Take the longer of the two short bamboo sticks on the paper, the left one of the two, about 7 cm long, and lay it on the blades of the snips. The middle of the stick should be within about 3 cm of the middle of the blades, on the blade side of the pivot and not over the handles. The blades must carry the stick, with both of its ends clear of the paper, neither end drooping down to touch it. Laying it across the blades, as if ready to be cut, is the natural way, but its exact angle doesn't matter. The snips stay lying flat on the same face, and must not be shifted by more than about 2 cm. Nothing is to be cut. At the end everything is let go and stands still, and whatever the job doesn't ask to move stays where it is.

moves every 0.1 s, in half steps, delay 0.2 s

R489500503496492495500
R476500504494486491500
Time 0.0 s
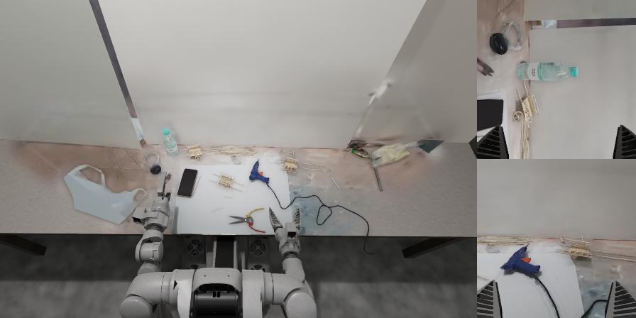C559 R560801364501538593600497500119e555761202 L427779386497534594500406534118e433790229

R461498511490476485500
R451500515488472481500
R447498517488470481500
R449496518488468481500
R451496519489468479500e588568607
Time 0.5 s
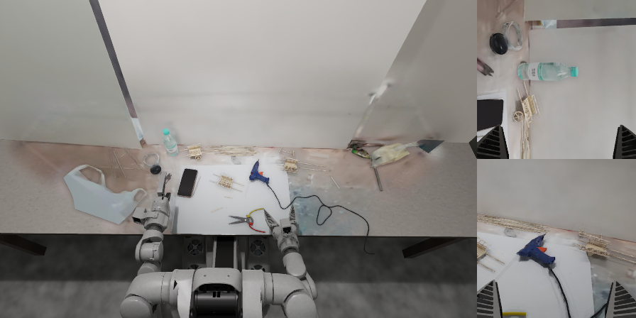C559 R551802366489548587597486520119e566769211 L427779386497534594500406534118e433790229

R453496520490468478500e590566629
R454498521490468478500
R456496523490468478500
R459494525492470479500
R461498526492470479500
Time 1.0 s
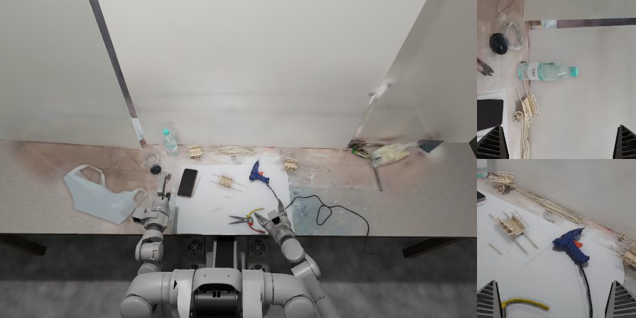C559 R536805369473562574582475551119e588781244 L427779386497534594500406534118e433790229

R471502529489472475500e627412677
R468504530489470472500e610390681
R467504531490466470460e597360676
R481496542493468470460e575340658
R480494541495472474460
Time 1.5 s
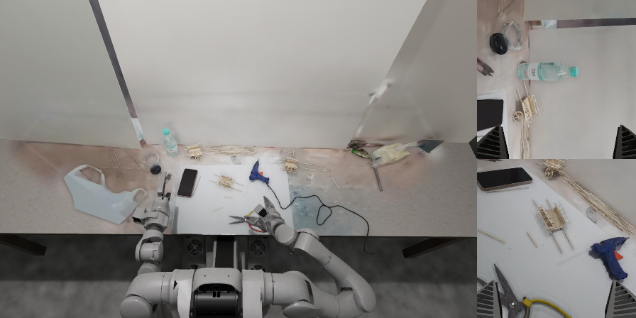C559 R524809370466574558563472572101e605772276 L427779386497534594500406534118e433790229

R475486546496472476480e483456648
R466486549496468476489e466462653
R453486547494462475500e462436657
R452488548493460473500e461408654
R454490549491458472500e453394647
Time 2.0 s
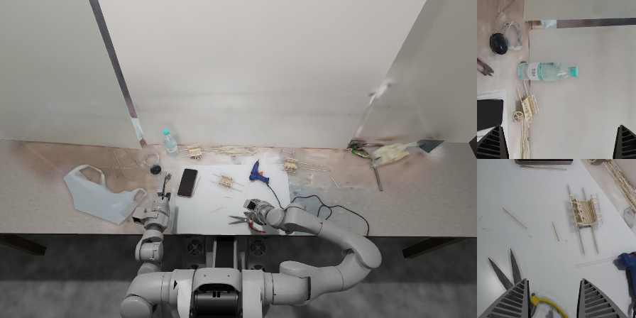C559 R516815372467585542541473587055e608754306 L427779386497534594500406534118e433790229

R454494549493458470500e441394640
R457496549493458470500e432400627
R457494549493460473500e428408608
R452490541495464478500
R451504524493468481500
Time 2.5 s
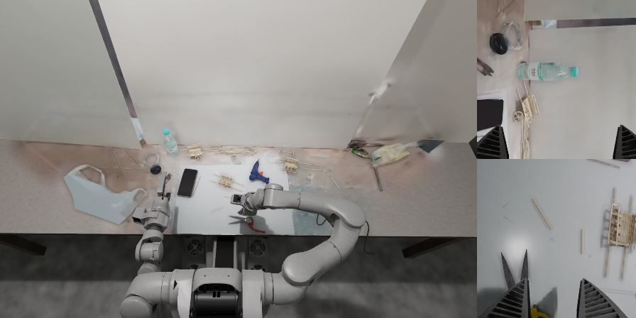C559 R506820377476595522507479598055e596739331 L427779386497534594500406534118e433790229

R452512518490468482500
R454518514490468482500e421430553
R456518515490468482500e414436549
R456516518491468483500
R458520512491470483500
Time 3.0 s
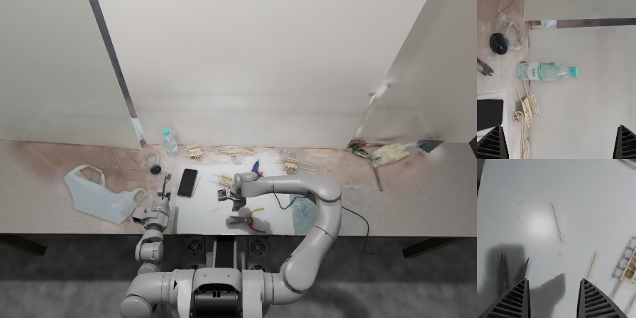C559 R497826379489599506478492597055e579725346 L427779386497534594500406534118e433790229

R471514506493480489500
R477514503497490493500
R484518504500494496500
R484522500499494497500
R486520496497496498500
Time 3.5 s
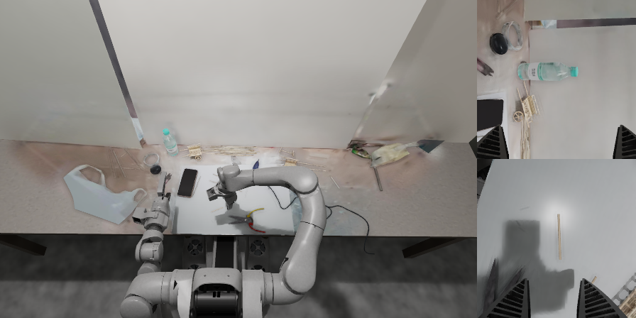C559 R490830381497600500463499593055e564720352 L427779386497534594500406534118e433790229

R490516497
R492514498499496497500
R495514497
R493512496
R494512499498498499500
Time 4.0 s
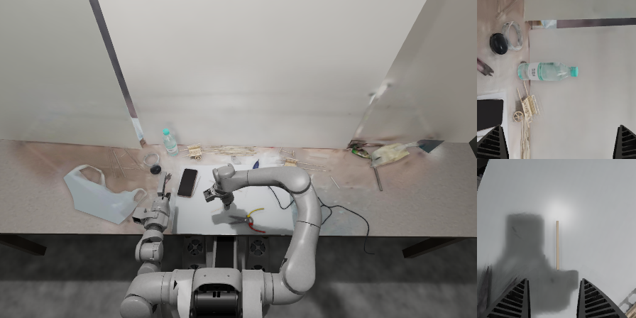C559 R487834381499600499461500592055e560722352 L427779386497534594500406534118e433790229

R495512501
R497508498
R499504497
hold
hold
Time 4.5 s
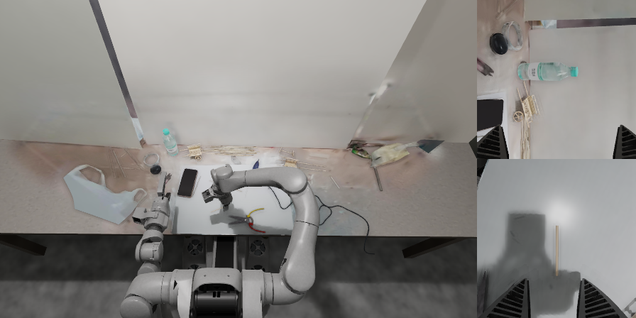C559 R486835381499600499460501592055e558724353 L427779386497534594500406534118e433790229

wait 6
R483510494498500499460
R467518489498500499460
R468516488500500500477
R473516491
R480518495
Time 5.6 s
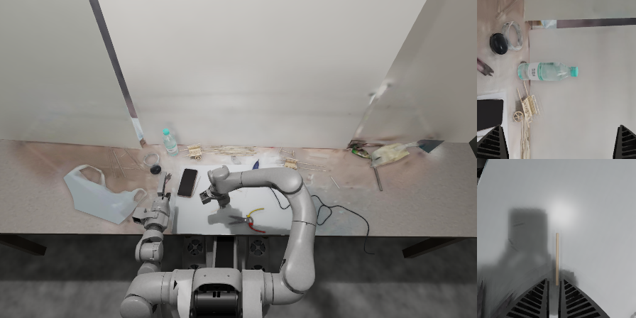C559 R482838380500600498460502591011e554726353 L427779386497534594500406534118e433790229

R483516494
R486512496
R487510499
R488508500
R490504501
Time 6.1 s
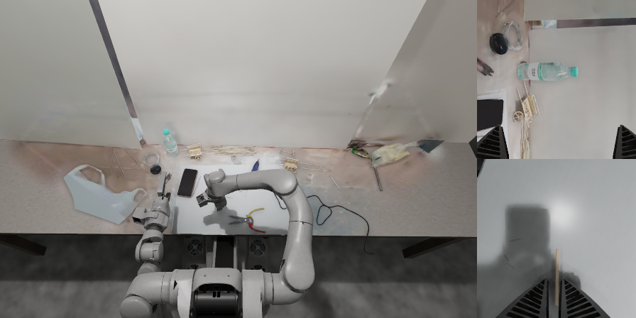C559 R479842378500600498460502592012e551729353 L427779386497534594500406534118e433790229

R495504501
R496506502
R496510502
R498506503
hold
